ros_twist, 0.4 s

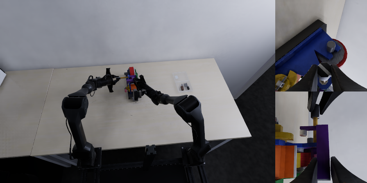R 456 32 157, 77 60 -22, 25 3 97, 16. L 499 162 131, 61 -57 -54, 70 8 71, 19. Camera -173 20 1005, 54 0 -84, -2 -100 -1

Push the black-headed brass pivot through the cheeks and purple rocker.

right_twist: {linear: {x: 0.000, y: 0.000, z: 0.000}, angular: {x: 0.00, y: 0.00, z: 0.00}}
right_gripper: {position: 0.000}
left_twist: {linear: {x: 0.007, y: -0.041, z: 0.000}, angular: {x: -0.02, y: 0.00, z: -0.02}}
left_gripper: {position: 0.000}
